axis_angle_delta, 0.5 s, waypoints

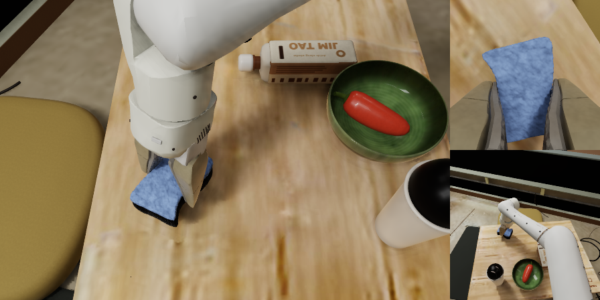R 749 103 65, 14 21 -97, 81 -58 -1, 66. Camera 661 308 559, 2 -47 -88, -100 -6 0

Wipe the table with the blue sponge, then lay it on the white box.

position: 0.8 0.4 1.3; rotation: 0.05 -0.19 -0.98 2.5; gripper: 5.5
